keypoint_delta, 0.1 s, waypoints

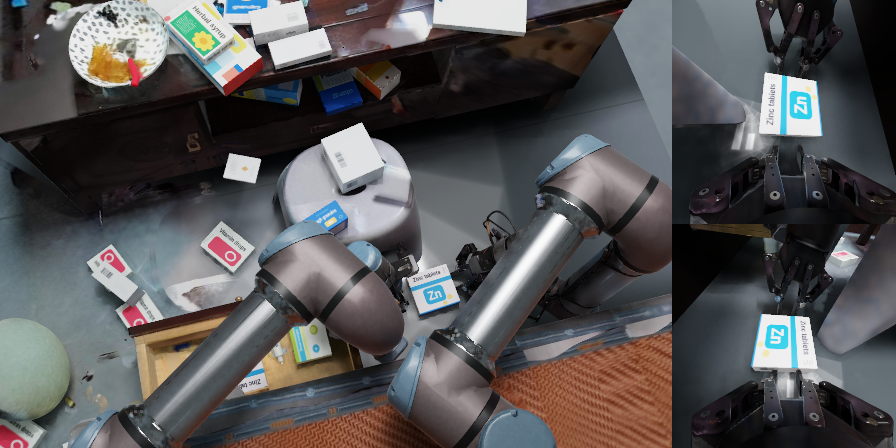R 308 1673 406, -50 86 -11, -32 -6 95, 33. L 162 1671 359, 36 93 -9, 31 -21 -93, 32. Camera 1695, 0 95 32, 100 0 0

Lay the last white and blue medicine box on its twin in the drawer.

R490501496498499504501499496 L500500501498501502502500494
